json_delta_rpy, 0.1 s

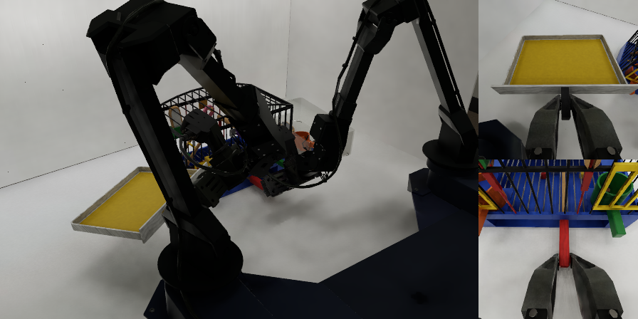R 284 -51 27, 73 5 -68, 6 -100 -1, 15. L 169 222 169, 62 39 -68, 54 -84 0, 12. Camera -485 553 668, 72 -48 -50, -56 -83 0

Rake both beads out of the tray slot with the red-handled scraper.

{"right": {"position": {"x": -1.1, "y": 1.3, "z": -0.3}, "rotation": {"roll": 0.1, "pitch": -0.1, "yaw": -0.1}, "grip": 0.00}, "left": {"grip": 0.00}}
